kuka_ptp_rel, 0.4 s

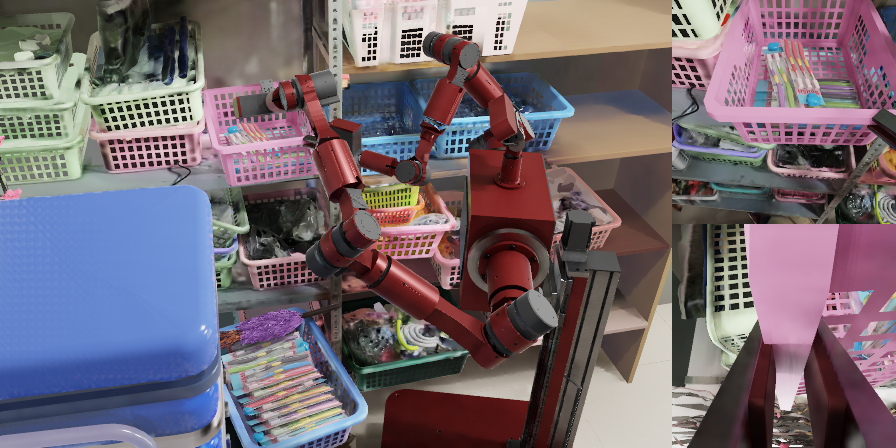R joints 52 113 125 105 66 -82 58, 503 -159 1123, 91 -42 0, -1 0 -100, 11. L joints -40 84 -7 -54 -127 59 7, 575 0 1290, 36 -80 -48, -91 -42 1, 90. Camera 191 1491 2012, 12 -82 -56, -99 -14 0

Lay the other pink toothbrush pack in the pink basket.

R: PTP_REL {A1 -0.16, A2 -4.82, A3 -4.86, A4 4.13, A5 -5.92, A6 2.21, A7 3.08}
R: GRIP(0.0)
L: PTP_REL {A1 -0.02, A2 -0.14, A3 0.03, A4 -0.16, A5 0.07, A6 -0.22, A7 -0.16}
L: GRIP(90.5)
